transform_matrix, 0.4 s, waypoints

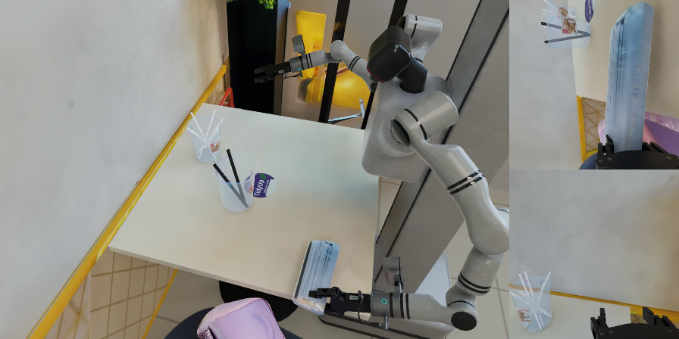R 510 -326 199, 92 26 -30, 27 -96 -1, 64. L 128 477 78, 93 2 -36, -36 8 -93, 38. Camera 166 910 963, 20 -67 -71, -96 -28 0
right matrix: 0.293 0.274 0.916 0.510 0.070 -0.962 0.265 -0.326 0.953 -0.014 -0.301 0.199; gripper: 0.064
left matrix: -0.013 -0.362 0.932 0.128 -0.997 0.078 0.017 0.477 -0.079 -0.929 -0.362 0.078; gripper: 0.038

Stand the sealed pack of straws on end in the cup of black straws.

left matrix: -0.194 -0.095 0.976 0.185 -0.907 0.396 -0.142 0.437 -0.373 -0.913 -0.163 0.152; gripper: 0.020
